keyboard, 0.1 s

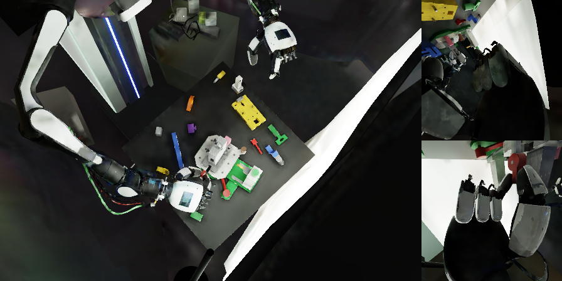R -24 1163 217, 58 28 77, -80 2 60, 9, tips 38 90 66, 39 55 72, 22 74 5, 36 74 -9, 47 74 -25. L 173 1098 555, -57 46 -68, 67 -22 -71, 61, tips 43 -115 77, 41 -28 81, 28 -73 16, 41 -70 3, 56 -67 -11. Camera 1244, 0 96 27, 100 0 0

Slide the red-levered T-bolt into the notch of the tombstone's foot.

R> w1 x9 L> x2
